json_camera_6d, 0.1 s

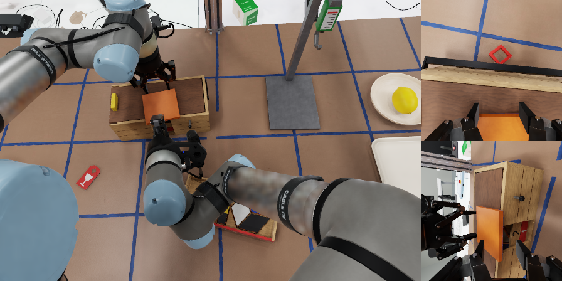R -133 -40 750, -15 -52 84, 15 83 54, 50. L -161 -158 825, 5 41 91, 98 -21 4, 61. Camera 798, -5 -42 -91
{"right": {"position": [-0.133, -0.040, 0.750], "rotation": [0.976, -0.211, 0.048, 0.152, 0.826, 0.544], "gripper": 0.050}, "left": {"position": [-0.161, -0.158, 0.825], "rotation": [-0.209, -0.886, 0.414, 0.977, -0.210, 0.044], "gripper": 0.061}}

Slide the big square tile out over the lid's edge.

{"right": {"position": [-0.133, -0.040, 0.751], "rotation": [0.976, -0.211, 0.048, 0.152, 0.825, 0.544], "gripper": 0.050}, "left": {"position": [-0.156, -0.137, 0.815], "rotation": [-0.208, -0.886, 0.415, 0.977, -0.209, 0.044], "gripper": 0.062}}
